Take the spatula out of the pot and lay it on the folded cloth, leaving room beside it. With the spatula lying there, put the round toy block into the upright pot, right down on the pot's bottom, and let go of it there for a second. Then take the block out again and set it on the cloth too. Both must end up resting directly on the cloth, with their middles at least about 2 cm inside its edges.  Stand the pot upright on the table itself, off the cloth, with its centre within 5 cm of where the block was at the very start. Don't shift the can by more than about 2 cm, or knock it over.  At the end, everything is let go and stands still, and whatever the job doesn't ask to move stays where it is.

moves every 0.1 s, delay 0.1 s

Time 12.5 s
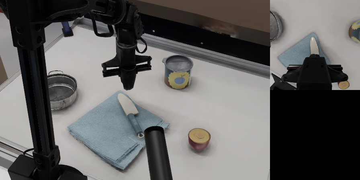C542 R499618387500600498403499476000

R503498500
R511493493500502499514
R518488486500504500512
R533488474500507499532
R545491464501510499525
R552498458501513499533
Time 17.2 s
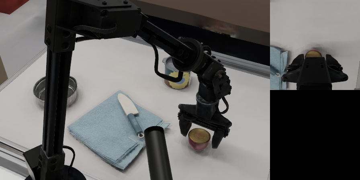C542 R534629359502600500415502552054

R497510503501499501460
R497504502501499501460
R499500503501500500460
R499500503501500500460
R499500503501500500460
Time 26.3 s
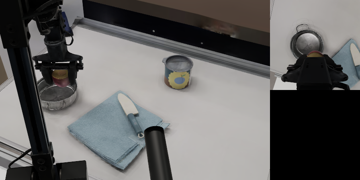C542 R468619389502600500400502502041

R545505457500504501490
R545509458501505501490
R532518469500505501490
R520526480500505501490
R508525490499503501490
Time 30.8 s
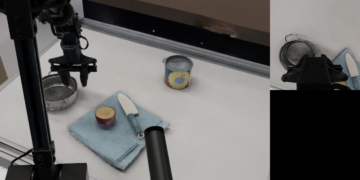C542 R471627397501600502400501504031

R500517495
R500511495498500500469
R500506495498500500469
R499502496499500500484
R500503495498500500494
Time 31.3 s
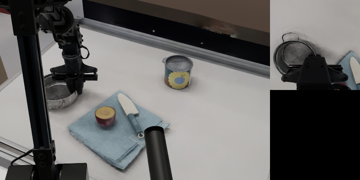C542 R471630397501600502400501503006

R500502496498500500494
R500502495498500501494
R501487497499500500494
R502472500500500499494
R508469499
R514473498502500499495
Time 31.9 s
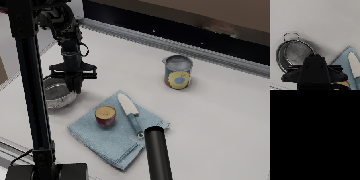C542 R471626394501600497400501504005

R510480502503500499500
R507488505503500499500
R503493504
R503494503
R503494503
R503494503
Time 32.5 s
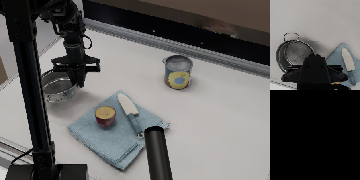C542 R473622394502600498400502504005

R502495503
R501496502
hold
hold
hold
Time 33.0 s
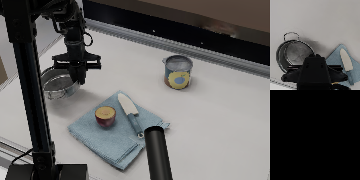C542 R474621395502600500400502504005

hold
R506491498500501501496
R512483496501502503496
R534479492502504503496
R552480487502505503496
R563489482501508503496
R566496482500509503496
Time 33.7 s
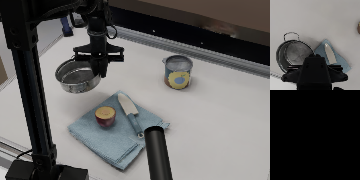C542 R492613391499600500400499504005

R565500481500509503496
R566502481500509503496
R565507480499508504496
R565510480500508504496
R564514480500508505496
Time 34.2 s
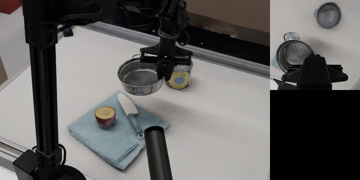C542 R524612384497600502401497511005

R564517479500508505496
R560526480500507504496
R555533481500507504496
R536537487500506504496
R521539494500504503496
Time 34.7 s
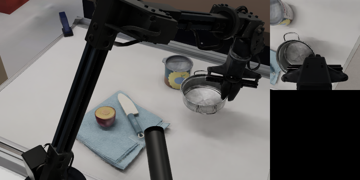C542 R552622376493600502402492520005

R507533498500502503496
R499526501
R496516501500501502524
R496509501500501502524
R496507501500500502516
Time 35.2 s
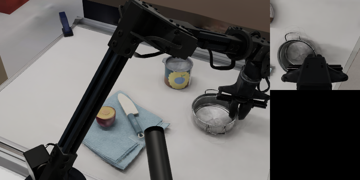C542 R555629376493600502403492521018

R496507501
R496507501
R496507501
R497505500
R498502500
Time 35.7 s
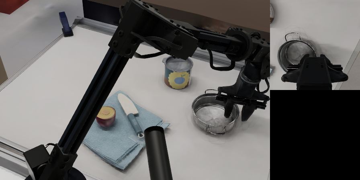C542 R555630376492600502403491521027

R499498501
R500498500
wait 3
R501486501
R502473501500500498500
R501463497
R502452495501501497500
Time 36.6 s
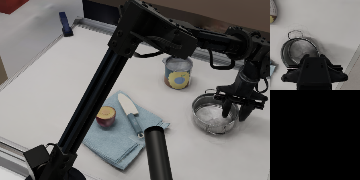C542 R553627375488599501403488521027

R500459493
R497470491500499498500
R498484492
R502492495
R501497497
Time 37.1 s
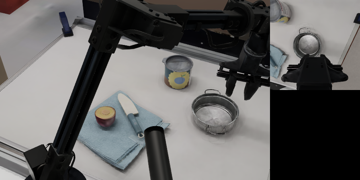C542 R553613374490599503403490521027

R501497497
R501497497
R501497497
R501497499
R501498499
hold
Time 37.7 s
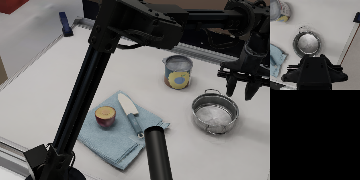C542 R553613374491600502403490521027

hold
hold
hold
hold
hold
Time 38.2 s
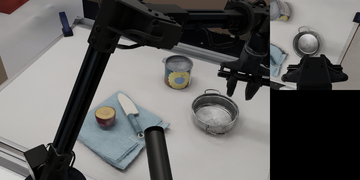C542 R553613373491600502403491521027

hold
hold
hold
hold
hold
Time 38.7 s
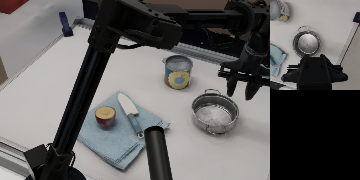C542 R553613373491600502403491521027

hold
hold
hold
hold
hold
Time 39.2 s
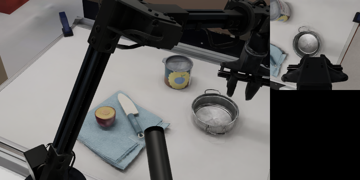C542 R553613373491600502403491521027

done
